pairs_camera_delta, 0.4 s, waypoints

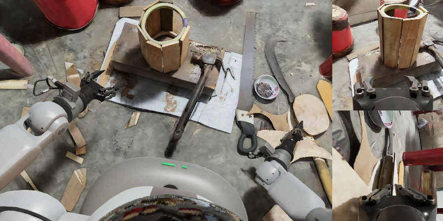R 527 49 1244, 58 -58 56, 34 -46 -82, 8. L -181 -111 1057, 43 -47 77, 83 54 -14, 70. Camera 1265, 0 -24 -97

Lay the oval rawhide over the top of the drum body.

R: position x=-2 y=-1 z=-4 rotation rx=-0.4 ry=-0.5 rz=-0.1 grip=-8 | L: position x=+0 y=+0 z=+0 grip=+1
